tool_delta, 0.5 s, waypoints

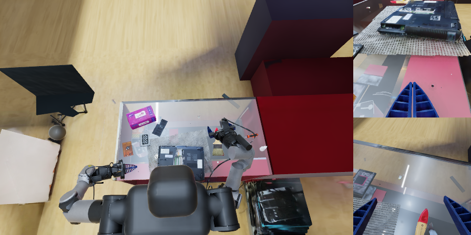R 243 1114 408, -28 59 76, 94 1 34, 102. L -289 1277 172, 91 34 22, 23 0 -97, 2. Camera 1287, -1 92 38, 100 1 0

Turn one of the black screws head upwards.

L496500502500500500498
